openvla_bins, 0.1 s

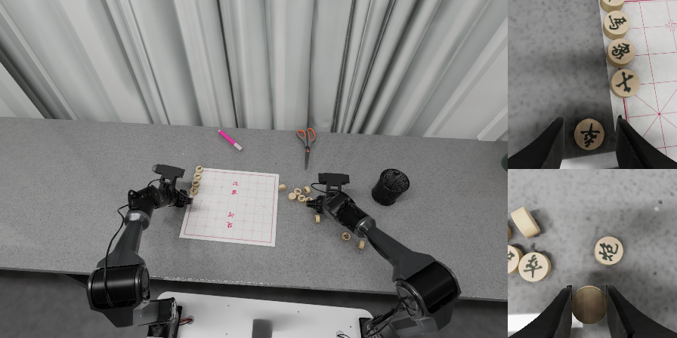R 235 117 965, 4 12 99, 100 5 -4, 25. L -250 89 980, 12 6 99, 97 19 -13, 36. Camera 905, 0 -57 -82

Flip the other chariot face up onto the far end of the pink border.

128 127 126 128 128 128 45 128 128 128 128 128 128 93
